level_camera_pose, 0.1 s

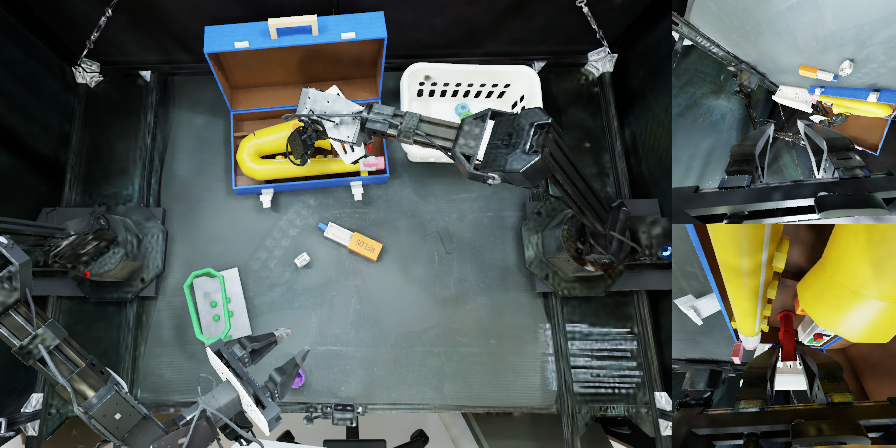R 46 794 366, 44 88 16, -34 1 94, 22. L -78 650 -41, 71 46 53, -70 41 58, 36. Camera 860, -2 98 22, 100 2 0
R512698341544588516466501594022 L481663240571546553430541558036

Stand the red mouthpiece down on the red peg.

R512699341544589515466501594034 L481663240571546553430541558037
